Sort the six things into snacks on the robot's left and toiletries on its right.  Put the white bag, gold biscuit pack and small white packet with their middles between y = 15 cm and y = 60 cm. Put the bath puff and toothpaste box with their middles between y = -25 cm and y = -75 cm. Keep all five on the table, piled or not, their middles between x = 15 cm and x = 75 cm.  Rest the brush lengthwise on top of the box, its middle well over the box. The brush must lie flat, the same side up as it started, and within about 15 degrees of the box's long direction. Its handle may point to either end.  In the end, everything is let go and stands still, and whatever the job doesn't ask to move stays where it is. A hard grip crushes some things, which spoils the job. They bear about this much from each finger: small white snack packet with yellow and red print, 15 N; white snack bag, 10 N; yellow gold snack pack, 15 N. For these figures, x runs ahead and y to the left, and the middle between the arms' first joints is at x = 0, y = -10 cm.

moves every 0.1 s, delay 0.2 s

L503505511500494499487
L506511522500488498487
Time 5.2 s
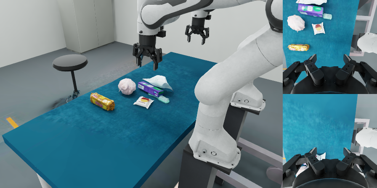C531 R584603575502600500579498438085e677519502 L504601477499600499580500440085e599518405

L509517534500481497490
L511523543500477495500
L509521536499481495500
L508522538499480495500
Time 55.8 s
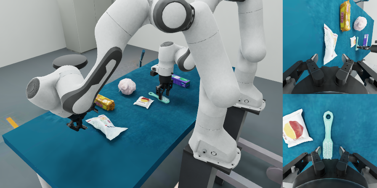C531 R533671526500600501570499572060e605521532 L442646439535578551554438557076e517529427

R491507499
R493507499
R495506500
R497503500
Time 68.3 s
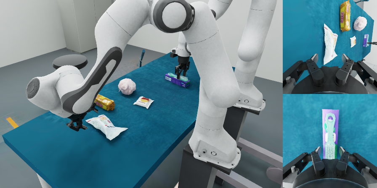C531 R567663577499600500571500570060e629513537 L442646439535578551554438557076e517529427

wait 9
R500490500 L507500509500504503464
R500479500 L514501518499509505464
R500467500 L523501529498514507467
R499457501 L531500537497517509476
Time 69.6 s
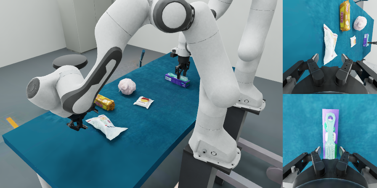C531 R568662577500600500571500570060e631512535 L442647440536579551556439555064e518529428

R498459501 L531496533497515509485
R498459500 L534494533497516510494
R498460500 L536493531497516511500
R498466499 L533494525497515510500
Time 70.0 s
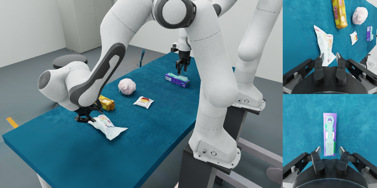C531 R568651577500600501571500570060e640510529 L449649452537582543569444546039e522526432

R498469499 L535494528496516510500
R498473499 L536495529496517510500
R497478499 L532495527497515510500
R497485500 L533495529497516510500
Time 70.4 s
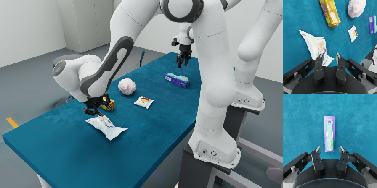C531 R568641577500600501571499570060e648510524 L457649462536586534581452534039e529521435

R496492500 L534495529497517511500
R496496500 L531495525497516510500
R496499500 L532495527497516511500
R496499500 L533496528497517511500
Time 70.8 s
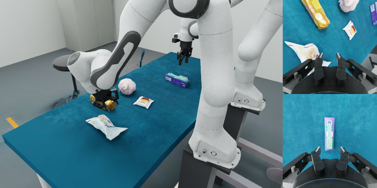C531 R569638577500600501571499570060e651510522 L465649472534590527589460521039e536518437

R496499500 L530496524497515510500
R496499500 L531496526497516511500
R496500500 L532496528497517511500
R497501499 L529495524497516510500
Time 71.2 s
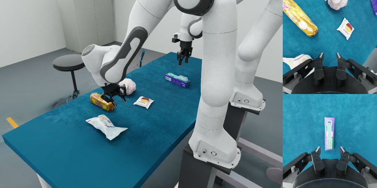C531 R568637577500600501571499570060e651510522 L473650482530593520594468507039e541516439

R498502500 L530495527497517511500
R499502500 L530495528497517512500
R499502501 L527496524497515511500
L529496526497516511500
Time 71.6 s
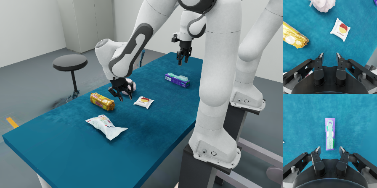C531 R568637577500600501571500570060e650510522 L481650492525596513597477491039e546515440

L529496527497516511500
L526496524497513510500
L527496527497514511500
L528496529497514511500
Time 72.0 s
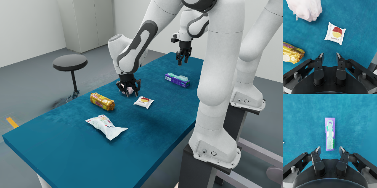C531 R567638577500600500571500570060e650510523 L489651501518598508595484474039e550514442

L525495525497512510500
L525495524498512510500
L521495521498510510500
L518496517498509509500
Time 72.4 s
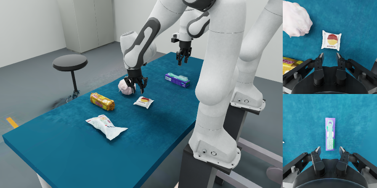C531 R567638577500600500571500570060e650510523 L495651509512599504591490461039e552514444

L516496514498507508500
L512495510499504506500
L509496508499503506500
L508496506499502505500
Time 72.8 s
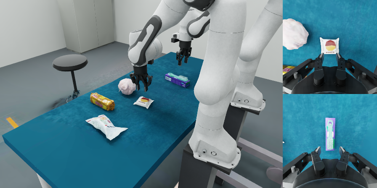C531 R567638577500600500571500570060e650510523 L500651515507600501587495451039e554513445

L507496506499502505500
L508496506500502505500
L508497507500502505500
L508497507500502505500
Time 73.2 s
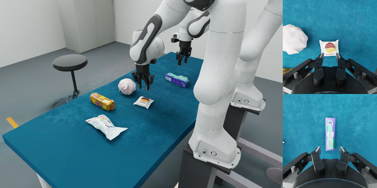C531 R567638577500600500571500570060e650510523 L502651517504600500585497447040e554513446

L507497505500501504500
L505497503500500504500
L503498501500499503500
L502498500500498503500
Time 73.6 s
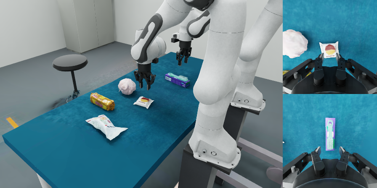C531 R567638577500600500571500570060e650510523 L504651519502600500583498444040e555513446

L502498500500498503500
L502498500500498503500
L502498499
L502497499
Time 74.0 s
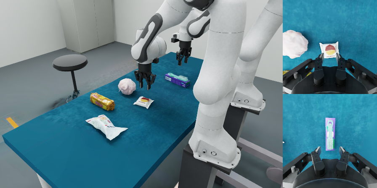C531 R567638577500600500571500570060e650510523 L504651520501600500584499445040e555513446

L500497498
L499497497
L499498497
L499499498
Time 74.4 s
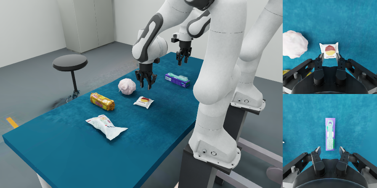C531 R567638577500600500571500570060e650510523 L504650520500600500584500446040e556513446

hold
hold
hold
hold
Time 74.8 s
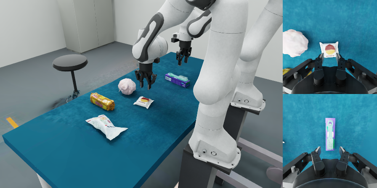C531 R567638577500600500571500570060e650510523 L504650519499600500584501446040e556513446

L504506508
L508511514
L514520525
L518528533
L518537535
L515540534
L510539530
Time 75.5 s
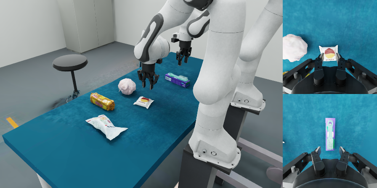C531 R567638577500600500571500570060e650510523 L510655525498600500584502445040e553515450

L504537523
L499533517
L496528513
L495524510
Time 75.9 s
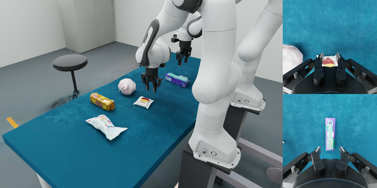C531 R567638577500600500571500570060e650510523 L513664530499600501584501445040e548518456

L494520509
L495518508
L495518508
L495518507
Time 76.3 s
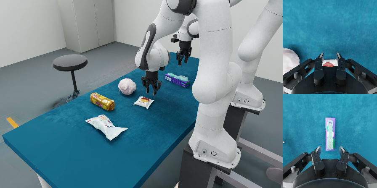C531 R567638577500600500571500570060e650510523 L513667530500600501584501445040e545521459

L495518507
L495516507
L495513507
L495511507
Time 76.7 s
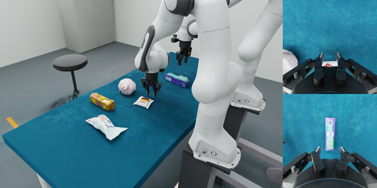C531 R567638577500600500571500570060e650510523 L513670530500600501584501445040e544521460

L494509507
L494509507
L495508506
L497507504
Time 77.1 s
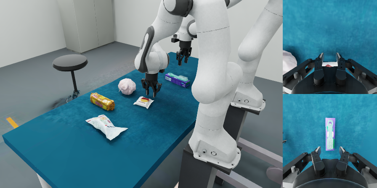C531 R567638577499600500571500570060e650510523 L512671531499600500584501446040e543523462

L499504502
hold
hold
L500497499
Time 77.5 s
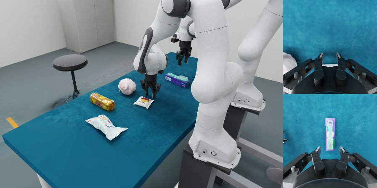C531 R567638577499600500571500570060e650510523 L512673532500600500584500446040e542524463

L500497498
L500497498
L501497498
L501497498
L501497498
L501497498
L501497498
L501497498
L501498497
L501499497
L502500497
